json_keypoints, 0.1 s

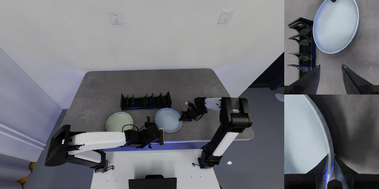R 278 -225 18, -1 63 -78, -1 -78 -63, 5. L 169 -6 146, 63 -42 -65, -73 -2 -69, 32. Camera -114 59 799, 64 -1 -77, -3 -100 -2
{"right": {"points": [279.6, -299.9, 111.5, 278.1, -214.9, 25.9, 277.9, -234.4, 10.2]}, "left": {"points": [93.5, 44.5, 225.0, 149.9, -6.6, 128.6, 187.7, -5.7, 164.3]}}

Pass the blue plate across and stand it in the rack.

{"right": {"points": [278.0, -299.2, 116.6, 276.5, -216.1, 29.4, 276.3, -231.7, 16.9]}, "left": {"points": [93.6, 44.5, 224.9, 150.1, -6.7, 128.7, 187.6, -6.0, 164.1]}}
